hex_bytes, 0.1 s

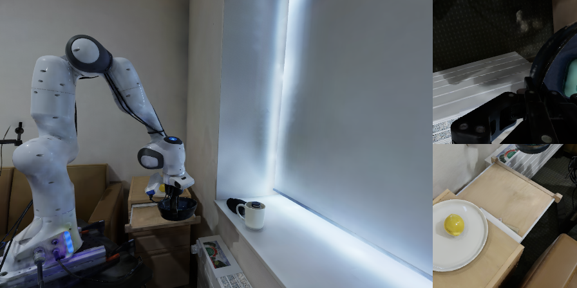R -169 426 878, -2 97 23, -8 -23 97, 8. Camera 568, 0 13 99, 100 -2 0

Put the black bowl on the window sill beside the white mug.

7857747C98007E785BFFD
